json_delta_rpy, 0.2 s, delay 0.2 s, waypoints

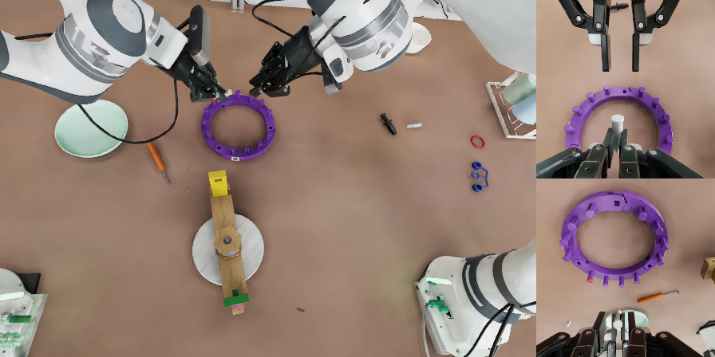R 445 -34 194, -1 64 -77, -100 -1 1, 28. L 447 47 157, 0 -62 -79, -100 -2 1, 10. Camera -3 7 706, 38 -11 -92, -4 -99 10

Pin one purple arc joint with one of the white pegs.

{"right": {"position": {"x": 1.8, "y": 1.0, "z": 2.2}, "rotation": {"roll": 0.2, "pitch": -0.2, "yaw": 0.2}}, "left": {"position": {"x": -2.5, "y": 3.4, "z": 2.7}, "rotation": {"roll": 0.0, "pitch": -0.2, "yaw": -0.1}, "grip": 0.00}}
